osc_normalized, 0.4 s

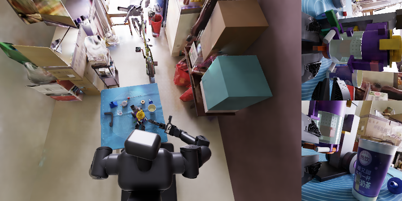R 332 -18 82, 44 89 -11, 17 -20 -97, 22. L 292 73 77, 97 -10 -24, -11 -99 -2, 23. Camera 74 -34 1341, 35 0 -94, -2 -100 -1

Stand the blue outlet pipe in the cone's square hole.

[-0.033, -0.294, 0.109, -0.086, 0.028, 0.013, 0.41, -0.076, 0.011, 0.021, 0.000, 0.000, 0.000, 0.43]
